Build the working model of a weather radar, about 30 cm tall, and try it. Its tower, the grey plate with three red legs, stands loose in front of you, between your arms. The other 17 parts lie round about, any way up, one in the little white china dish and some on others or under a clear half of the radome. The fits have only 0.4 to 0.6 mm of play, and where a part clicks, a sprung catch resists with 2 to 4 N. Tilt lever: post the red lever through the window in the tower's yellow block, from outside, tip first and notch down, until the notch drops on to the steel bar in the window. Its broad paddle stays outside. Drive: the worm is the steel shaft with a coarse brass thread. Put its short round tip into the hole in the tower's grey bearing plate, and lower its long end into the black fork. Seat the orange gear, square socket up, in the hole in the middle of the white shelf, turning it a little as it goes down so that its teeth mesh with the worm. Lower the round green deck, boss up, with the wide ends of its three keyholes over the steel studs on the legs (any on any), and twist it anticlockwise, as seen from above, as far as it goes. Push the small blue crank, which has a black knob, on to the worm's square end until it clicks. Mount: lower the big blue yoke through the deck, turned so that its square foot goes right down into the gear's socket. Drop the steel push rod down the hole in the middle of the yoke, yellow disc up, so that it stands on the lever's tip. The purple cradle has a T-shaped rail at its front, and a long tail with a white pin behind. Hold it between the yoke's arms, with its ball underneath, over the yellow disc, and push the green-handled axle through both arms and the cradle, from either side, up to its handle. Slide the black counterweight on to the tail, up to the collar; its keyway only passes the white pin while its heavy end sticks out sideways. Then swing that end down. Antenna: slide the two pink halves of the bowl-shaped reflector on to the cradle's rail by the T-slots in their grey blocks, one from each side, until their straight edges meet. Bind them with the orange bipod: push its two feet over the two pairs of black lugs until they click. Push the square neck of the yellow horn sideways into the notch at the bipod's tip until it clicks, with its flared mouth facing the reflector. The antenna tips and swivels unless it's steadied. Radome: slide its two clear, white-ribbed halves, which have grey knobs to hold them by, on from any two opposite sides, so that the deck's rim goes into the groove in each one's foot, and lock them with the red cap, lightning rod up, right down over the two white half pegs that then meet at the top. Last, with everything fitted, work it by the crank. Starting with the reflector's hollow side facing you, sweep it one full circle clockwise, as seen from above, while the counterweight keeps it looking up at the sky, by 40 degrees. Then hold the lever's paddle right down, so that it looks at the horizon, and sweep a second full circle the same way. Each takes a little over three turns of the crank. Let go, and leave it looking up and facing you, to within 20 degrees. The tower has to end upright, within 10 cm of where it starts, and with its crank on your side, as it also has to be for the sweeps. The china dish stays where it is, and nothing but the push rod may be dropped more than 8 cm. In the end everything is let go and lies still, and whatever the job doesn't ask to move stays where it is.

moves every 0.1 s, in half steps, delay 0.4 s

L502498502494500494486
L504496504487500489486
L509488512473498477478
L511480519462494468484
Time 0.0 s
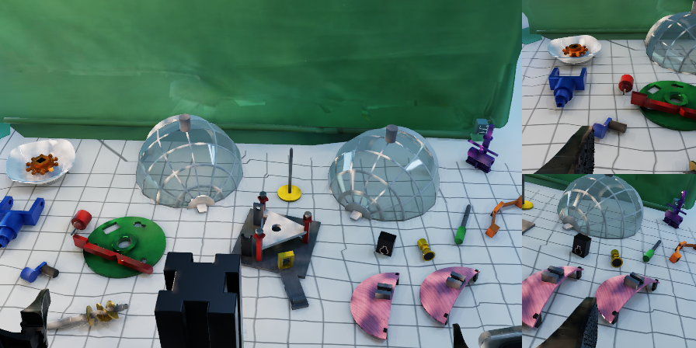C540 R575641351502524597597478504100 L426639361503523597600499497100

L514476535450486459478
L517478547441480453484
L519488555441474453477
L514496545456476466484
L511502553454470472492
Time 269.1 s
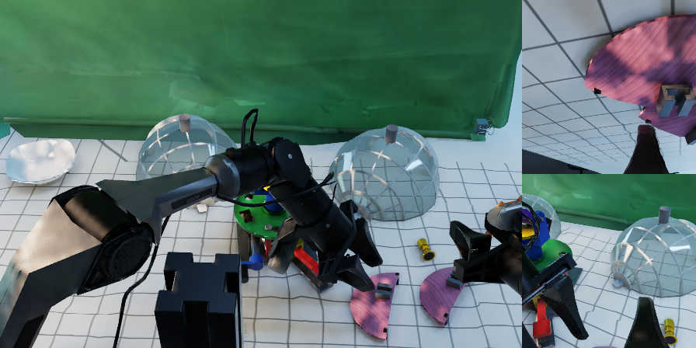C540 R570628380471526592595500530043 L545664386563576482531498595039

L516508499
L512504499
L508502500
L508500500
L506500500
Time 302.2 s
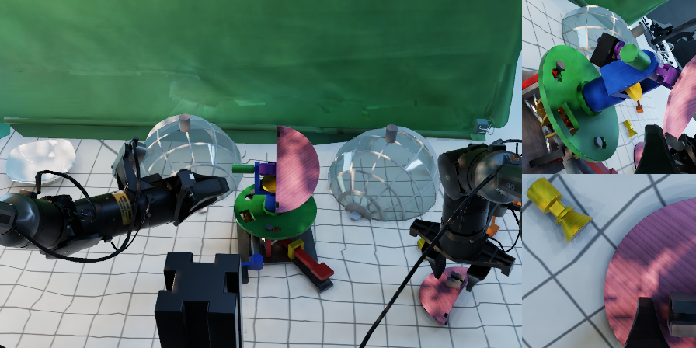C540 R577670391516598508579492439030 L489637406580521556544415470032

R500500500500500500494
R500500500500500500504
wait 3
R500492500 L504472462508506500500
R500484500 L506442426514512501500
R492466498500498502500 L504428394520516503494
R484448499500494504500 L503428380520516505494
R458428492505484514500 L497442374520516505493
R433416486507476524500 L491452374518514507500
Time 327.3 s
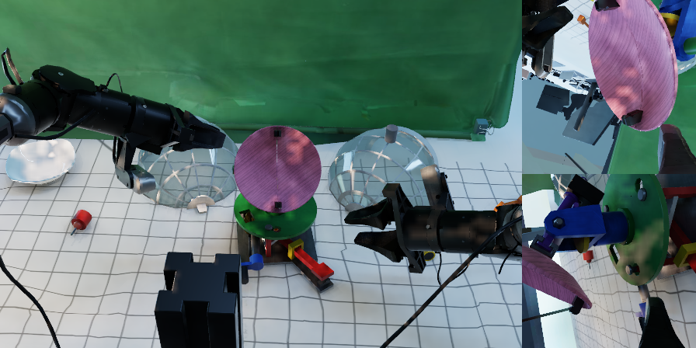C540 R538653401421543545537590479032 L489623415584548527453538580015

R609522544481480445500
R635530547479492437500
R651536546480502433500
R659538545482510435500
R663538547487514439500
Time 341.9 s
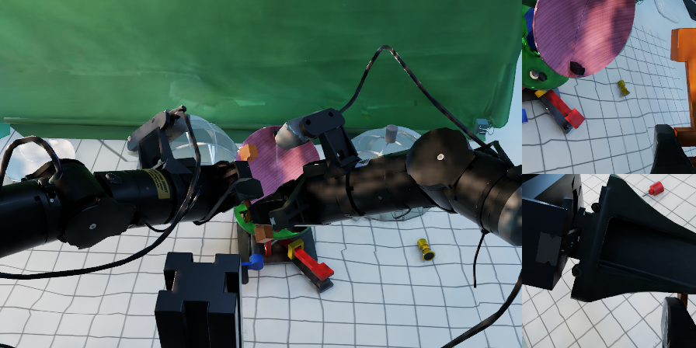C540 R505614371425556535557530576015 L501614380566546560569431477021

R512492491
R504496496
R504498498
R504496498
R502498498
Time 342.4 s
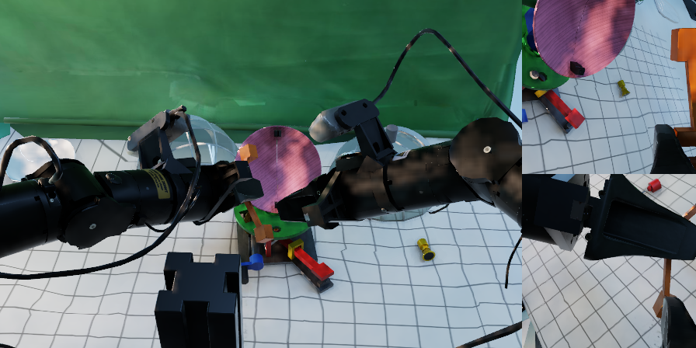C540 R511610368425556534557531576015 L501614380566546560569431477021

hold
hold
hold
R505498512502500498495
R507498526504502496495
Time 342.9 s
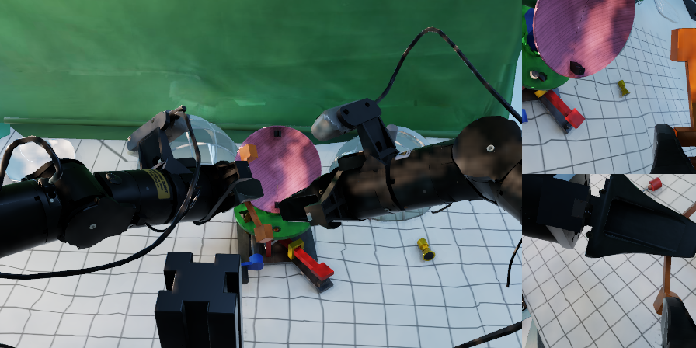C540 R512610367425556534557531576015 L501614380566546560569431477021

R517500553508504492500 L508512502498502508490
R524504575509504487500 L516522501497502518490
R542510602511506485491 L525542515496500538490
R552512617513506483491 L532558528499498554490
R565516625515506481500 L527560551508486568490
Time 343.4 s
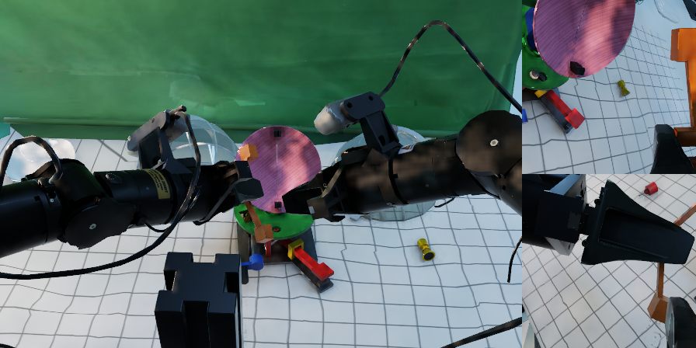C540 R513608371426556536559529576010 L500614379565546560569432477021

R573518624513506479500 L520554569516476575490
R583522620513506479500 L512526581532464570490
R588526613511506479500 L509502586544458564490
R583528596509504481500 L510486578547460548490
R574528580507504484500 L510480570546464534490
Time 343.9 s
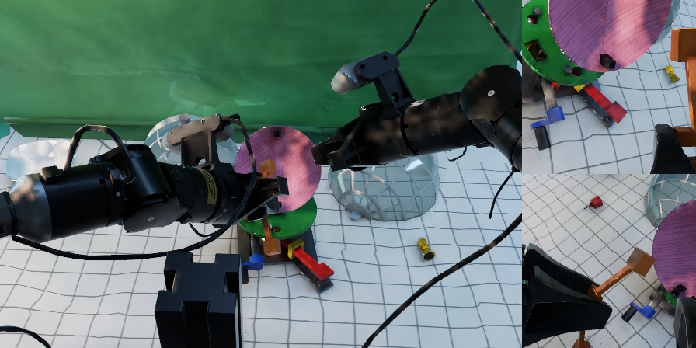C540 R524609395434560546566515574000 L506625386542566562590462480021

R555524555503502488500 L505492558533474520490
R540520540502500492500 L501504550523482511490
R521516521 L496510536512490505490
R509514510 L495512526506494502490
R500512504 L495504518
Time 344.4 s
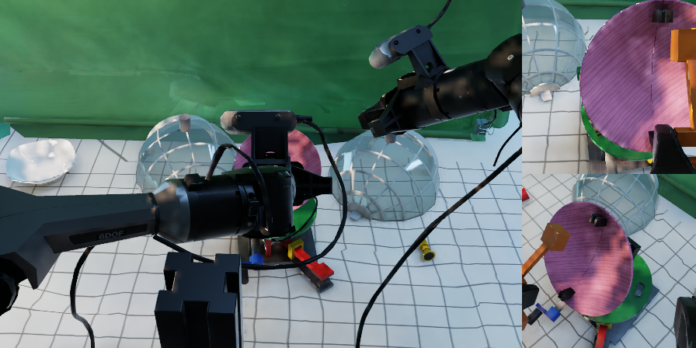C540 R541612414444563554571502571000 L510625401504553584600497497021

R498510504 L499502510
R498510504 L502500506
R498510504 L502500506
R500510502 L502500506
R498506502 L502498506
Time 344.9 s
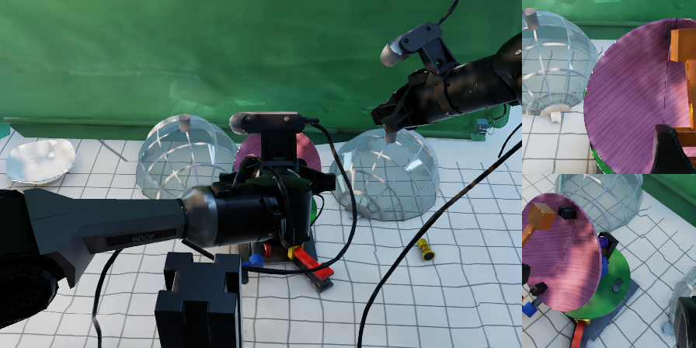C540 R544613416445564554571500571000 L509627405500550587600499501021

L502498504
hold
hold
hold
hold
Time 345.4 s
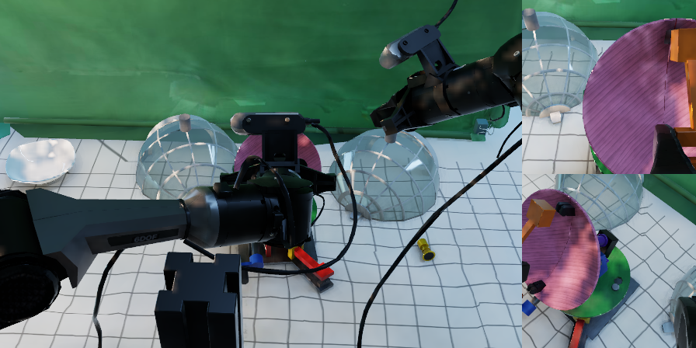C540 R544614417445564553570500571000 L510628405500550587600500501021

L500502508500498500490
L501502516500494500490
L501502512
L498502506
L496504502
L494506504
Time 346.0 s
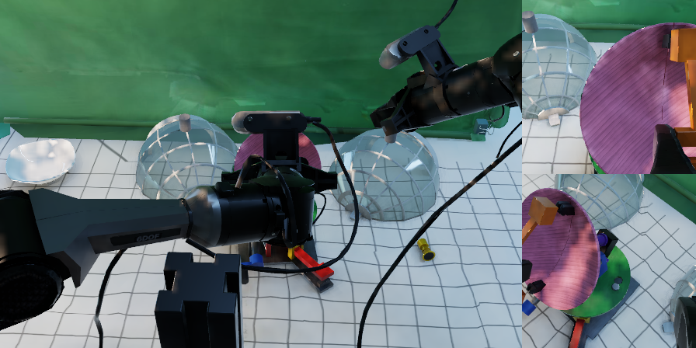C540 R544614417445564553570500571000 L510627406499549587600499501021

L494506506
L494506506
L496506506
L498506506
L500506504
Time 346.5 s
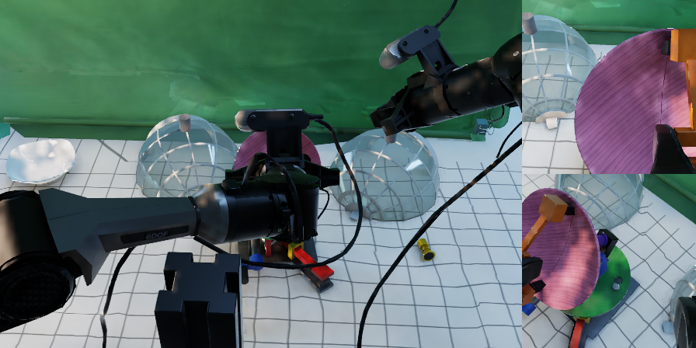C540 R544614417445564553570500571000 L510628408498549587600499503021

L500502502
hold
hold
hold
R510510505498508498500
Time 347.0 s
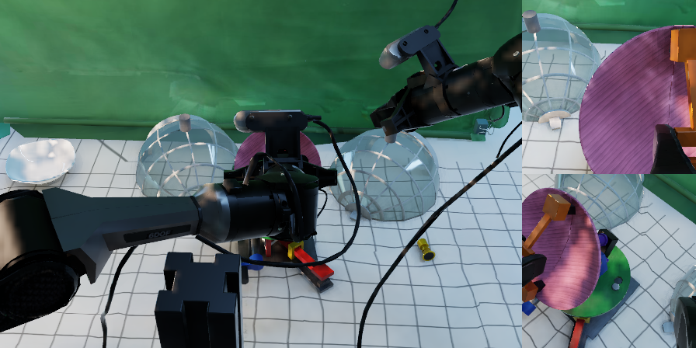C540 R544614417445564553570500571000 L510629409497549587600500504021

R523520511496516496500
R551544525493534490500
R576568536489550487500
R607580548493568482500
R627584555497580480500
R631572559511580483500
R625556559523576485500
R591532555538558494500
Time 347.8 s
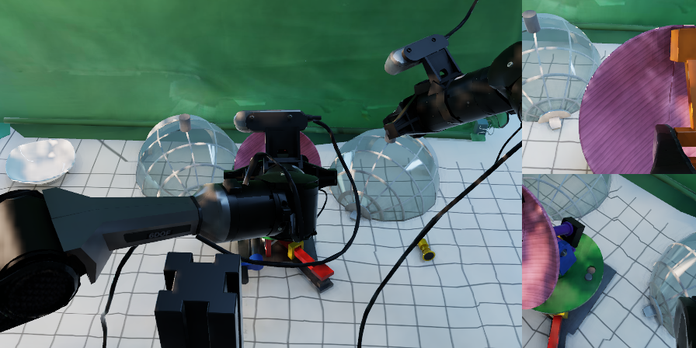C540 R552621421459569560582499557000 L510629409497549587600500504021

R557514553548542503500
R502506542551514517500
R464502532547498525500
R457500518533488520500
R424508500522472533500
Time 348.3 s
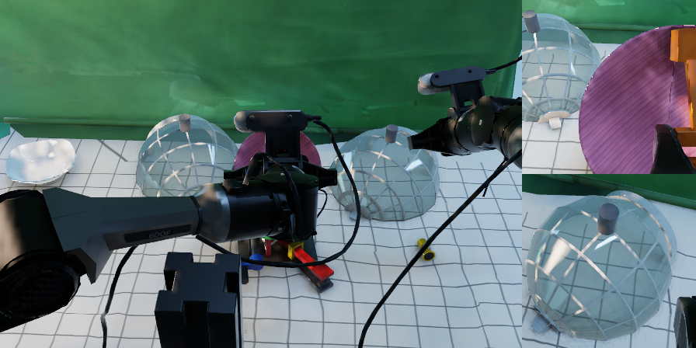C540 R576634433503561579599488505000 L510629409497549587600500504021

R391520482516460541500
R361540455503448556500
R350550434493442558500
R351556416477442559500
R353558406469442556500
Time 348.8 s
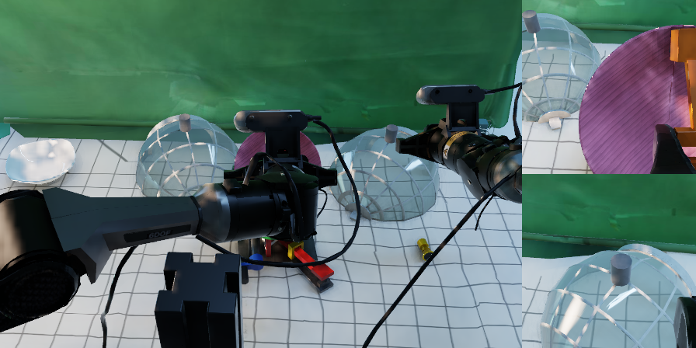C540 R568636437491542590600503508000 L510629409497549587600500504021

R365558411463448548500
R375558417460452542500
R398552437466462532500
R415544455473472523500
R445528477485484513500
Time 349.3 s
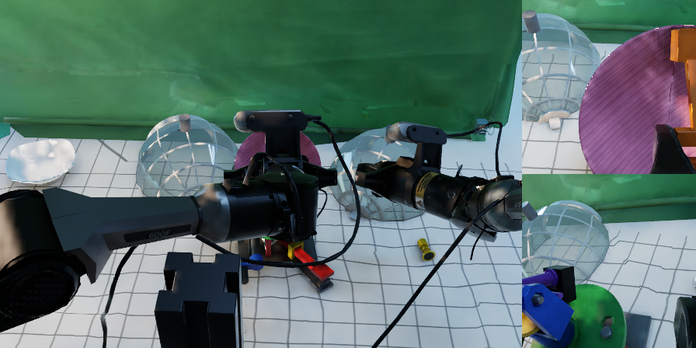C540 R538647422441537572579547540000 L510629409497549587600500504021

R464512494494490508500
R480500499500494504500
R490496499
R494494498
R496494498
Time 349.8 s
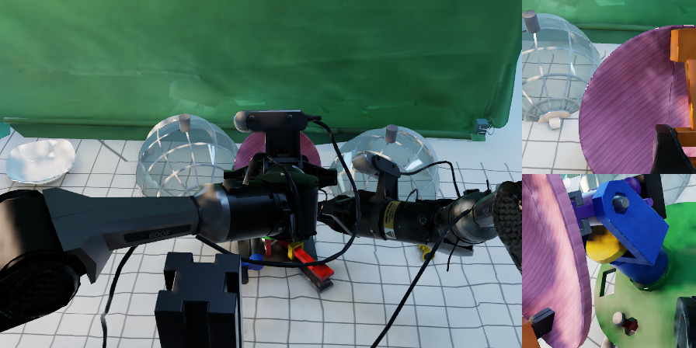C540 R523656414425539554564565542000 L510629409497549587600500504021

R496492498
R496492498
R496494498
R496496498
hold
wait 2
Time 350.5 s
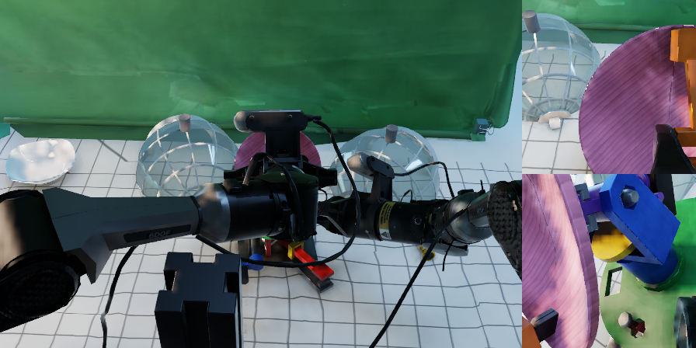C540 R521656414424538553562565543000 L510629409497549587600500504021

R500510500
R500520500
R500524500
R500526500
R500526498
R500528498
R502526496
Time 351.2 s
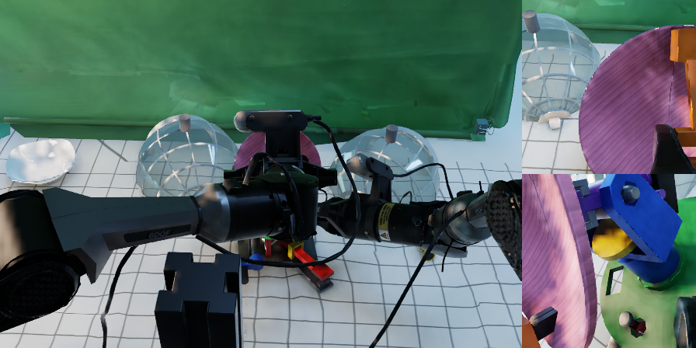C540 R521658414424537553562566543000 L510629409497549587600500504021

R502524496
R504526494
R504524494
R504526494494500496500
R504526492494500496500
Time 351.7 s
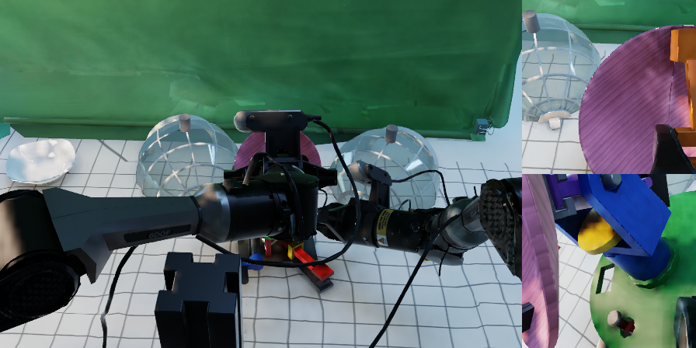C540 R521660415423535554561565545000 L510629409497549587600500504021

R504524492494500496500
R504526492494500496500
R504524494494500496500
R504522494494500496500
R504522494494502496500
R504522494496502496500
R504520496496502496500 L500504502
R506520494496502496500 L498506504502500498490
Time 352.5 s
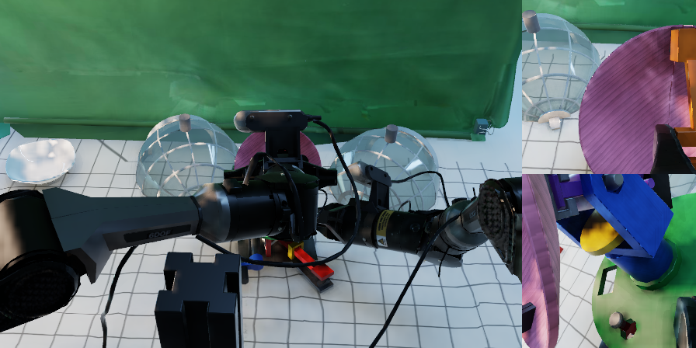C540 R520660415423534554560566545000 L510629409497549587600500504021

R506520494494502496500 L498508506
R506520494494502496500 L496510508
R506522496494502496500 L495512510
R506520494494502496500 L493512512
R506520494494502496500 L493514512
R506522494494502496500 L495516512
